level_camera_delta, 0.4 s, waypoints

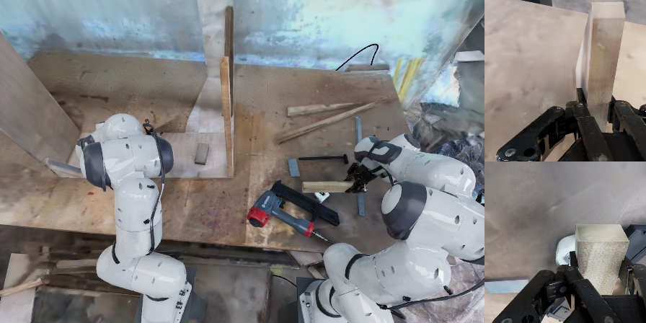R 476 1016 525, -31 95 -2, 3 -1 -100, 44. L -501 1075 498, 10 82 -57, -98 -1 -18, 23. Camera 1141, 1 84 54, 100 -1 0

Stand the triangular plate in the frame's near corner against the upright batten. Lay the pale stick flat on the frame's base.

R354495546500500500460 L500500500500500500478
